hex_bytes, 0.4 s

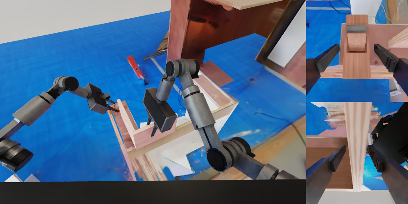R -13 563 329, -23 97 -12, 46 0 -89, 41. L -219 649 531, 52 81 26, 46 0 -89, 62. Base. Camera 1281, 0 75 66, 100 0 0

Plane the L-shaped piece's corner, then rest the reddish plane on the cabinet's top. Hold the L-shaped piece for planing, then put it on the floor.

7F77FD84F800800800A437F680085180080080064C800800800
